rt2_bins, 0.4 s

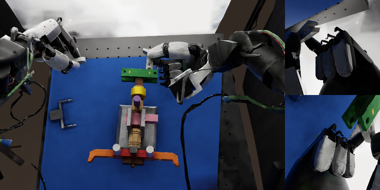R 580 -13 89, 70 71 -2, -1 4 100, 11, tips 47 92 64, 49 54 69, 27 75 4, 40 74 -11, 54 71 -26. L 594 175 60, 3 -92 -40, 100 6 -7, 11, tips 31 -93 68, 27 -57 71, 13 -73 13, 26 -76 -3, 41 -77 -15. Camera 174 17 684, 46 -1 -89, -2 -100 0

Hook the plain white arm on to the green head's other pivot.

0 125 128 128 128 128 128 255 128 128 128 128 128 128 128 128 128 128 128 128 128 128 128 126 115 137 74 186 150 255 128 128 128 128 128 128 128 128 128 128 128 128 128 128 128
